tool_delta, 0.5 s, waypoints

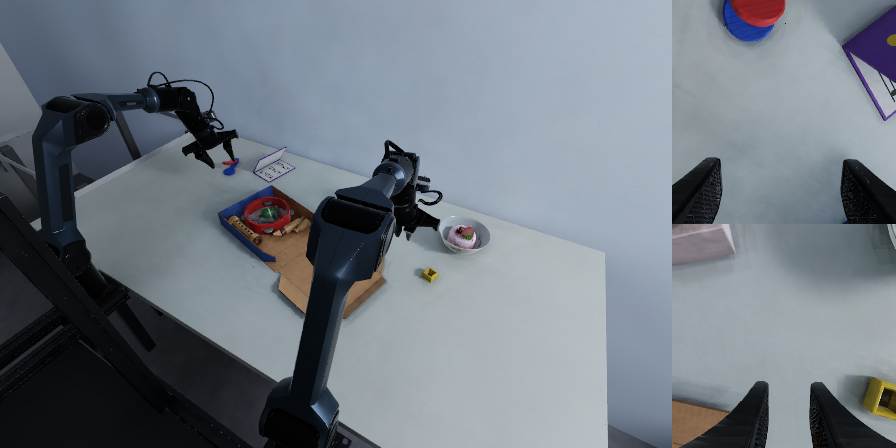R 164 566 593, 20 96 19, 86 -8 -51, 20. L -351 552 902, 21 95 21, 95 -25 19, 61. Camera 657, 0 67 74, 100 0 0

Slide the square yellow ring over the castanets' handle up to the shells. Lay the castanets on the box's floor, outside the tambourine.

R462583494501491534499 L554489516516511542501
